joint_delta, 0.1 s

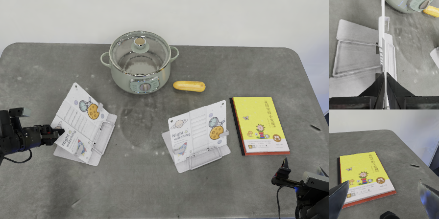R joints -47 25 19 -13 -29 -10, 227 -418 189, 91 -27 -31, -28 -96 2, 88. L joints 18 80 49 -27 42 8, 343 291 134, 56 -52 -64, -20 -84 50, 2. Camera -8 5 847, 53 -5 -85, 0 -100 5

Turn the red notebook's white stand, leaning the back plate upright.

R500500500493496510499 L497422435578446387498
